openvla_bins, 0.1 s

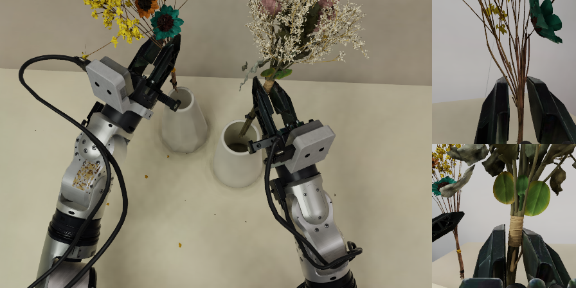R 62 -77 746, -34 -94 5, 89 -31 33, 12. L -61 -136 753, 52 -86 0, 79 48 -37, 14. Camera 918, 0 -35 -94

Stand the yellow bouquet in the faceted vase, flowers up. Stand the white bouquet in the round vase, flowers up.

127 133 135 128 128 128 0 128 133 136 128 128 128 34
